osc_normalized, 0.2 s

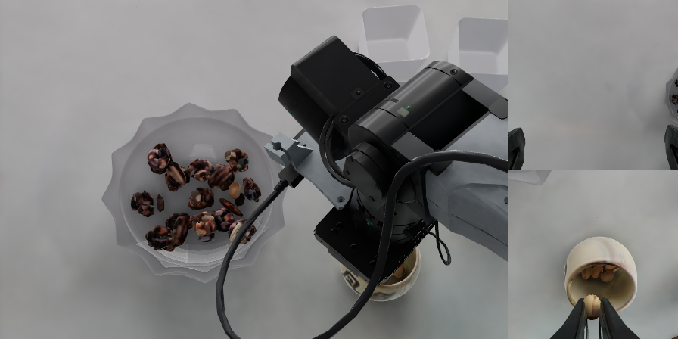R 226 -93 102, -3 -3 -100, 75 -67 0, 12. L 273 328 306, 46 1 -89, 1 -100 -1, 98. Camera 63 11 772, 32 0 -95, 1 -100 0

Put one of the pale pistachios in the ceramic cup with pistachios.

[-0.009, -0.022, -0.027, -0.003, -0.001, 0.021, 0.79, 0.000, 0.000, 0.000, 0.000, 0.000, 0.000, -1.00]
